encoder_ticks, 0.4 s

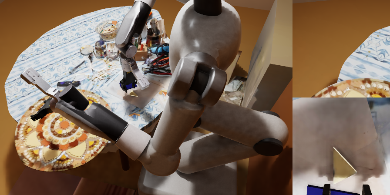R joints 86 31 -120 -107 1 26 56, 304 -95 42, 0 0 -100, 63 78 0, 40. L joints -16 18 7 -103 -27 61 8, 563 227 184, 79 -11 -60, -14 -99 -1, 69. Camera 15 655 924, 17 -62 -77, -97 -26 0
3029,2402,685,830,2059,2339,2689,40,1868,2258,2130,878,1737,2747,2139,69

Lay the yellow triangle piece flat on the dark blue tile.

3016,2390,683,828,2059,2359,2681,41,1868,2258,2130,878,1737,2747,2139,69
